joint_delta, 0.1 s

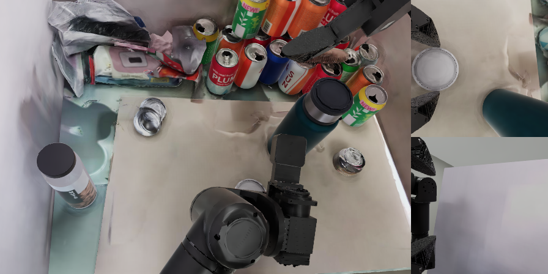R joints -116 -21 131 -70 -138 57 79, 384 58 471, -47 88 5, 12 11 -99, 92. L joints -3 11 -34 -116 79 62 81, 329 2 46, 44 -8 -90, -18 -98 0, 71. Camera 154 203 706, 42 -15 -89, -7 -99 14

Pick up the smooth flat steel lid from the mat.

R496496505498493502504499 L500500500500500500500460
